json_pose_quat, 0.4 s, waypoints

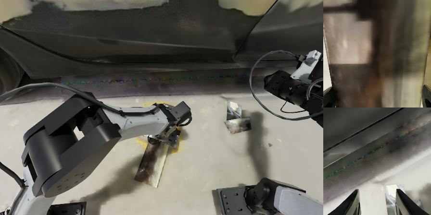R 346 -420 281, 78 -20 -60, -41 -88 -23, 37. L 252 -45 45, 13 -3 -99, -39 -92 -2, 88. Camera 57 2 670, 47 -8 -88, -8 -100 5
{"right": {"position": [0.346, -0.420, 0.281], "rotation": [0.010, -0.860, 0.242, -0.449], "gripper": 0.037}, "left": {"position": [0.252, -0.045, 0.045], "rotation": [0.001, 0.977, -0.200, 0.067], "gripper": 0.088}}

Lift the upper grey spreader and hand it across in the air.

{"right": {"position": [0.334, -0.431, 0.224], "rotation": [0.013, -0.862, 0.394, -0.319], "gripper": 0.056}, "left": {"position": [0.271, -0.034, 0.057], "rotation": [0.027, 0.914, -0.398, 0.073], "gripper": 0.084}}
